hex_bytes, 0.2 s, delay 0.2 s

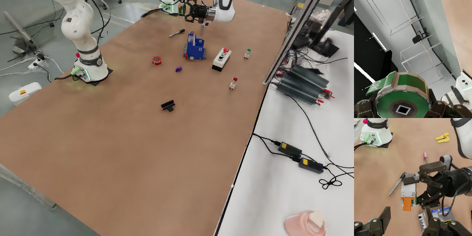R 48 514 1280, 24 80 55, 95 -8 -30, 59. L 62 595 1340, -100 -4 6, -7 88 -48, 70. Camera 863, 5 80 60, 100 -6 0

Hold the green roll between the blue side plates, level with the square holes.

80080080080080080053E80C8007F88097FF804A99
